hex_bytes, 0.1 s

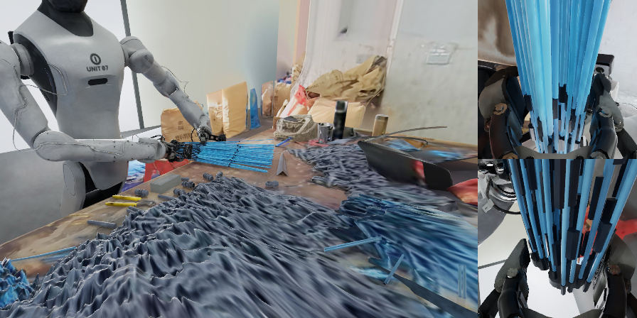R -293 440 1198, 38 34 86, -14 94 -31, 68. L -182 441 1231, 11 26 -96, 3 -96 -26, 69. Camera 473, 0 37 93, 100 0 0

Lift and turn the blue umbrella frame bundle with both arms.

7FE7B87D3800800800C6D7F885E7EE7FB80F7F6C5C
